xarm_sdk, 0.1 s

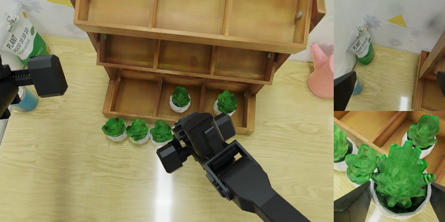R 293 -18 108, 54 34 -77, 53 -85 1, 53. L 339 295 349, 77 15 -62, 18 -98 0, 86. Camera 123 23 764, 32 1 -95, 4 -100 0
right.set_servo_cartesian([292.8, -17.5, 107.6, 179.4, -39.6, 32.7])
right.set_gripper_position(523)
left.set_servo_cartesian([339.0, 295.0, 349.1, -179.7, -51.8, 10.4])
left.set_gripper_position(850)

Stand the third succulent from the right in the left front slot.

right.set_servo_cartesian([323.2, 15.7, 132.2, 179.8, -41.0, 27.3])
right.set_gripper_position(452)
left.set_servo_cartesian([339.0, 295.0, 349.2, -179.7, -51.8, 10.3])
